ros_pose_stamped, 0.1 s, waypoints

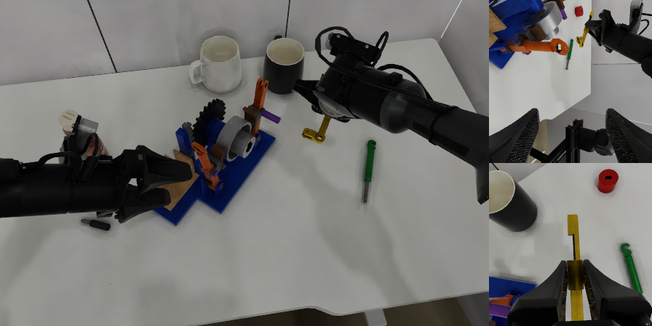R 453 -180 136, 51 -19 -84, -46 -88 -8, 16. L 267 93 229, 21 -85 -49, 2 -50 87, 69. Camera 24 15 687, 50 -4 -86, -8 -100 0
right_pose: {position: {x: 0.4527, y: -0.1805, z: 0.1358}, orientation: {x: 0.928, y: -0.239, z: 0.283, w: 0.030}}
right_gripper: {position: 0.0160}
left_pose: {position: {x: 0.2669, y: 0.0927, z: 0.2285}, orientation: {x: 0.860, y: 0.061, z: 0.089, w: 0.498}}
left_gripper: {position: 0.0687}

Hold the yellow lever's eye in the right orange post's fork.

right_pose: {position: {x: 0.4327, y: -0.1661, z: 0.1481}, orientation: {x: 0.938, y: -0.159, z: 0.309, w: -0.001}}
right_gripper: {position: 0.0000}
left_pose: {position: {x: 0.2349, y: 0.1248, z: 0.2207}, orientation: {x: 0.866, y: 0.042, z: 0.166, w: 0.471}}
left_gripper: {position: 0.0386}
